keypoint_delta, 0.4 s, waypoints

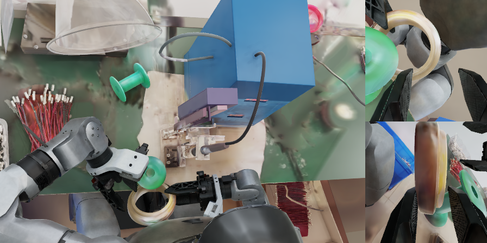R 221 797 -41, -95 28 -13, -30 -73 61, 29. L 124 756 -42, 55 47 -69, -50 -47 -73, 47. Camera 852, 29 94 15, 95 -30 0

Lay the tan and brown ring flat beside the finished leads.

R498499499489473518507515483 L502498501501501503498496496
